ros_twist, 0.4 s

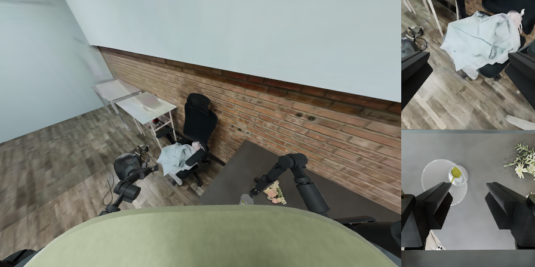R 372 -332 149, -6 13 -99, 41 -90 -14, 41. L 594 396 148, 74 -2 -67, -1 -100 2, 78. Base. Camera 120 0 931, 73 1 -69, -1 -100 -2

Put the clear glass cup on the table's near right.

right_twist: {linear: {x: -0.009, y: 0.022, z: -0.088}, angular: {x: 0.02, y: 0.00, z: -0.01}}
right_gripper: {position: 0.037}
left_twist: {linear: {x: 0.000, y: 0.000, z: 0.000}, angular: {x: 0.00, y: 0.00, z: 0.00}}
left_gripper: {position: 0.078}
cmd_vel: {linear: {x: 0.000, y: 0.000}, angular: {z: 0.000}}
